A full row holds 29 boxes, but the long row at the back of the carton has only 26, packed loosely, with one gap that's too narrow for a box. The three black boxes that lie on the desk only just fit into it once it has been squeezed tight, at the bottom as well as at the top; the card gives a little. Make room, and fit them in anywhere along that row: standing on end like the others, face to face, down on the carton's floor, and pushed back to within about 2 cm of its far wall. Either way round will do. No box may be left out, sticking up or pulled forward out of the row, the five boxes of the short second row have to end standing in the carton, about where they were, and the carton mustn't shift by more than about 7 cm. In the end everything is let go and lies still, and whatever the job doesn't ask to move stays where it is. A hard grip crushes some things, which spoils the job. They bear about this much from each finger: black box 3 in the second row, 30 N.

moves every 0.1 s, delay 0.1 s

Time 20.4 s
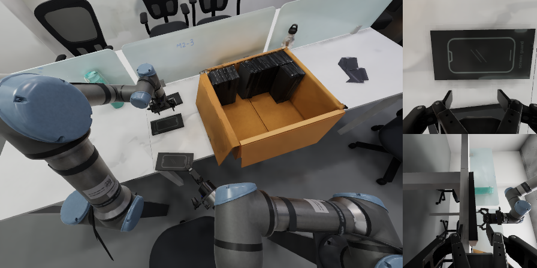C562 R469693300434500575500400500050 L433692385500600500404500473088

hold
hold
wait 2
R500499499500500499460
R500499499500500499460
R500499499500500500460
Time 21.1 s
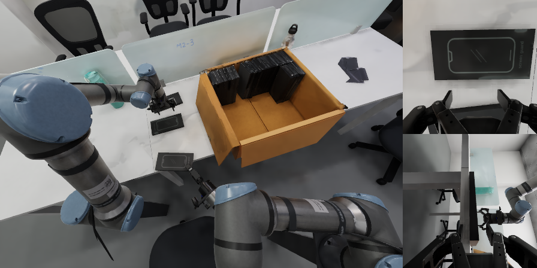C562 R469694300434500575500400500050 L433692385500600500404500473088

hold
R500498500500500500461
R500498500500500500475
R500499500500500500485
R500499500500500500486
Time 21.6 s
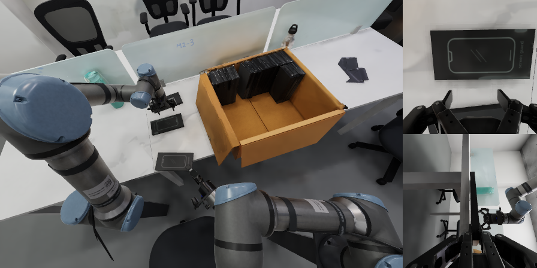C562 R469694300434500575500400500013 L433692385500600500404500473088

R500500500500500500487
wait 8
R500485501
R501470501
R505446509501499495490
R510428516501498491490
R516411525502497486490
